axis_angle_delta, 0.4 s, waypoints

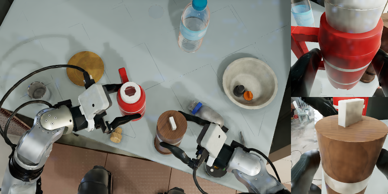R 263 -62 161, 37 92 -11, 93 -37 -2, 61. L 304 38 188, 49 -80 -34, -85 -52 1, 59. Camera 87 -28 937, 30 4 -95, 15 -99 0

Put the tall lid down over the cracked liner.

right position: 0.0 0.0 -1.4; rotation: -0.82 0.08 -0.57 0.2; gripper: 4.8
left position: 0.1 0.0 0.0; rotation: -0.48 0.19 -0.86 0.5; gripper: 4.6
